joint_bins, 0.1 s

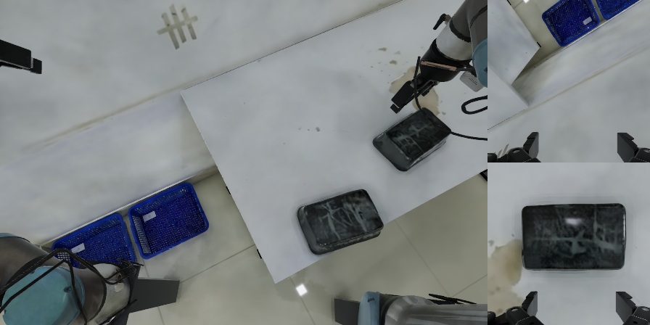R joints 83 -85 104 -109 -90 -46, 519 -328 95, 1 1 -100, -63 78 0, 88. L joints 71 -127 112 -102 -82 -17, 369 455 310, 47 -1 -88, 0 100 -2, 87. Camera 71 14 657, 40 7 -91, 11 -99 -3

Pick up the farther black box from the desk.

128 128 128 128 128 128 255 128 128 128 128 128 128 254
